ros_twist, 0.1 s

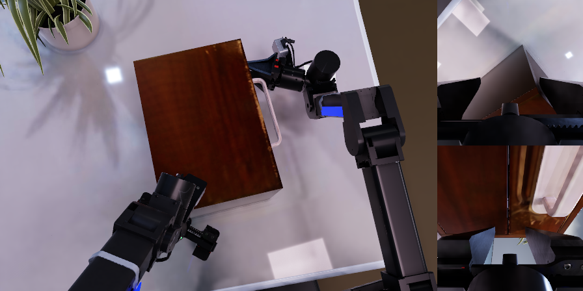R 572 -148 119, 46 89 1, -2 -1 100, 47. L 239 92 185, 11 -12 -99, 67 74 -2, 90. Camera 196 23 917, 24 -6 -97, -25 -97 0

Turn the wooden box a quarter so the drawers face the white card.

right_twist: {linear: {x: 0.001, y: 0.005, z: -0.002}, angular: {x: 0.03, y: -0.05, z: 0.00}}
right_gripper: {position: 0.048}
left_twist: {linear: {x: -0.003, y: -0.006, z: 0.001}, angular: {x: -0.02, y: -0.02, z: 0.08}}
left_gripper: {position: 0.090}
